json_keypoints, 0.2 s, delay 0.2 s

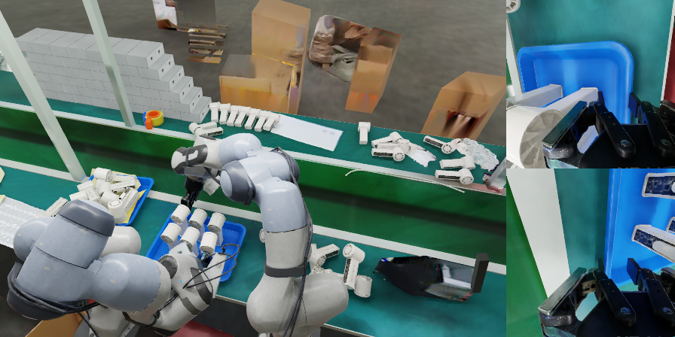R 392 221 46, -42 21 -89, -90 0 43, 40. L 156 36 39, 47 -8 -88, -88 2 -47, 40. Camera -353 -268 1128, 69 18 -70, 26 -97 0
{"right": {"points": [441.6, 195.9, 152.2, 418.5, 220.5, 33.2, 364.7, 220.6, 58.6]}, "left": {"points": [99.9, 45.8, 145.0, 129.9, 36.2, 25.4, 182.4, 35.1, 53.5]}}

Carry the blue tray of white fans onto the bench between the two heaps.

{"right": {"points": [463.4, 194.3, 206.3, 440.6, 219.5, 87.4, 386.0, 219.4, 113.1]}, "left": {"points": [72.9, 38.9, 204.2, 96.7, 25.8, 83.6, 150.7, 25.8, 109.0]}}
